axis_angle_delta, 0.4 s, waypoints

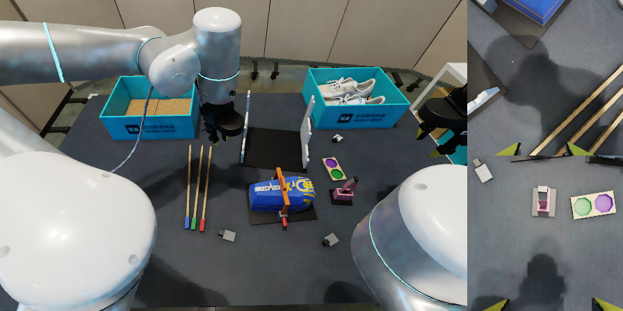R 507 -503 293, 0 0 -100, 100 -2 0, 61. L 631 69 189, 0 0 -100, -68 73 0, 34. Camera 141 35 736, 61 -2 -79, -3 -100 0

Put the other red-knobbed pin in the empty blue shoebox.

right position: 0.0 0.0 0.0; rotation: 0.66 -0.27 -0.70 0.1; gripper: 6.2
left position: -12.9 -11.3 0.0; rotation: 0.00 -0.01 -1.00 20.7; gripper: 3.4
